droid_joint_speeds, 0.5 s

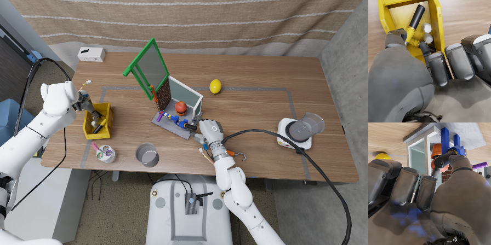R joints -74 -23 -27 -122 -56 -20 1, 483 -18 103, 42 46 -78, -90 31 -30, 26, tips -54 -144 236, -51 -179 236, -26 -143 137, -5 -145 133, 14 -152 126. L joints 9 68 57 -99 25 44 -60, 527 439 108, -46 -4 -88, 64 67 -37, 32, tips -61 148 217, -60 190 218, -29 154 120, -8 155 117, 11 162 110. Camera 146 2 863, 42 2 -91, 2 -100 -2

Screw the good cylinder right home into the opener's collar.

[0.07, -0.23, -0.05, 0.31, -0.22, 0.40, -0.58, 0.70, 0.000, 0.000, 0.000, 0.000, 0.000, 0.000, 0.000, 0.000, 0.000, 0.000, 0.000, 0.000, 0.000, 0.000, 0.000, 0.00, 0.00, 0.00, 0.00, 0.00, 0.00, 0.00, 0.64, 0.000, 0.000, 0.000, 0.000, 0.000, 0.000, 0.000, 0.000, 0.000, 0.000, 0.000, 0.000, 0.000, 0.000, 0.000]
